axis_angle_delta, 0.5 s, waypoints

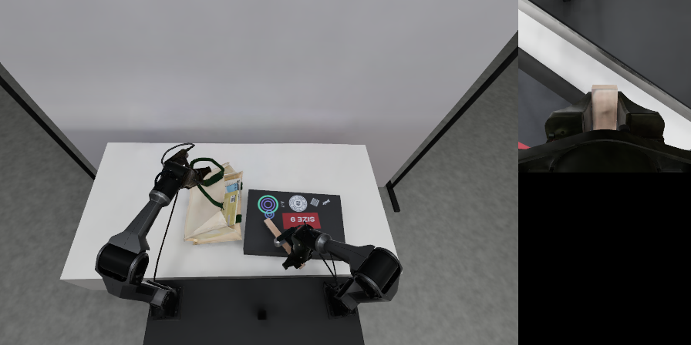R 124 -166 122, -12 -7 -99, -56 83 1, 24. L 372 214 301, 44 -3 -90, -39 89 -22, 12. Camera -120 10 1145, 53 -3 -85, -1 -100 3

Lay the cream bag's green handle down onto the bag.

right position: 1.5 13.5 0.0; rotation: 0.02 -0.06 -1.00 16.7; gripper: 0.0
left position: 6.6 8.3 -7.7; rotation: -0.50 0.09 0.86 5.2; gripper: 0.0
